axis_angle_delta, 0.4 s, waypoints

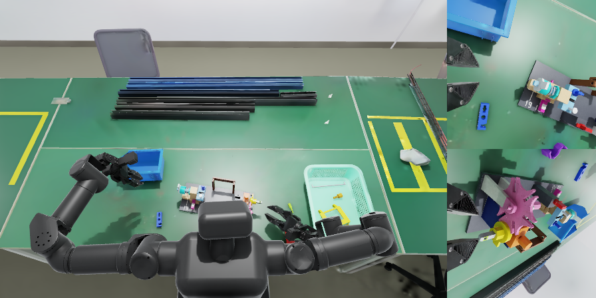R 298 -222 114, 60 72 -35, 72 -28 64, 34. L 390 400 233, 10 -41 -91, -97 -26 1, 22. Camera -161 -12 1384, 54 1 -84, 1 -100 -1

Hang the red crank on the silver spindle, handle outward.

right position: -5.6 -3.5 -1.8; rotation: 0.32 0.43 -0.84 30.4; gripper: 3.0
left position: 0.0 0.0 0.0; gripper: 2.3
